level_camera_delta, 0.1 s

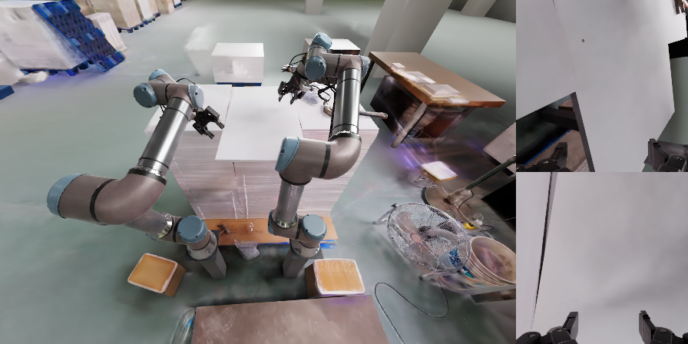R 151 469 914, -35 91 23, -93 -31 -21, 68. L -174 497 665, 70 68 -24, 64 -74 -22, 88. Camera 567, 1 75 66, 100 -1 0

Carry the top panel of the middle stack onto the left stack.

R510498478496498505520 L500500500
